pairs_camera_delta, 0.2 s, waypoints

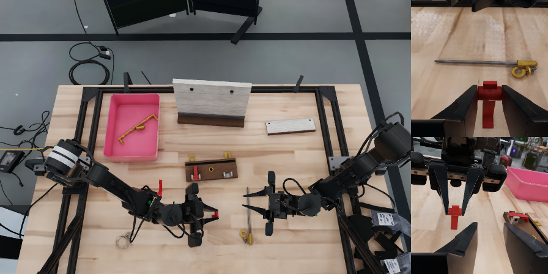R 124 194 928, -97 -3 26, 10 -97 24, 22. L 27 241 954, 91 11 41, 7 91 -41, 20. Camera 1041, -1 -41 -91

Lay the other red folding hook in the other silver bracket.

R: position x=-1 y=+6 z=+5 rotation rx=+0.4 ry=+0.4 rz=-0.1 grip=-1 | L: position x=+6 y=-2 z=-1 rotation rx=+1.4 ry=+3.2 rz=+0.6 grip=-20
